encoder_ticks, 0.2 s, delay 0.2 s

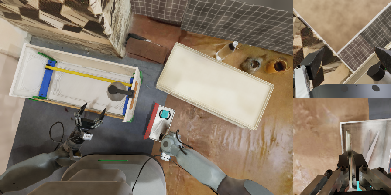R joints -63 25 -33 108 -67 11 -50, 146 -302 72, 0 0 -100, 32 95 0, 8. L joints 68 -38 36 -109 30 -10 -55, 327 37 415, 79 -55 27, -26 -70 -67, 89. Camera 303 -199 1137, 9 2 -100, 0 -100 -2
1336,2331,1670,3282,1280,2174,1484,8,2822,1614,2458,813,2385,1935,1419,89

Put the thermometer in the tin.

1344,2349,1672,3287,1282,2173,1461,0,2822,1614,2458,813,2385,1935,1419,88
